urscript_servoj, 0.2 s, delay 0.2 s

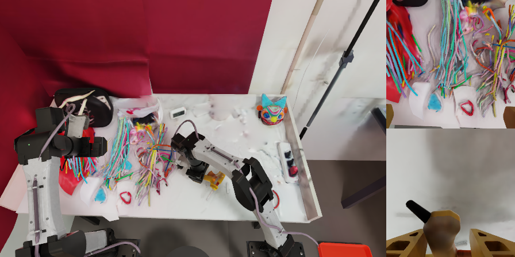R joints 47 127 107 -78 6 -20, 284 -32 65, -1 -16 -99, 92 -38 5, 35. L joints 13 77 99 -84 7 10, 276 355 309, 49 -1 -87, 1 -100 2, 94. Camera -107 -26 981, 56 3 -83, 2 -100 -2
servoj([0.8189, 2.2109, 1.8748, -1.3672, 0.1077, -0.3430]) # right
rq_move(160) # right
servoj([0.2275, 1.3409, 1.7263, -1.4596, 0.1263, 0.1805]) # left
rq_move(0) # left

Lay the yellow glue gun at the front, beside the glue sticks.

servoj([0.9154, 2.2359, 1.8820, -1.4162, 0.1570, -0.6332]) # right
rq_move(172) # right
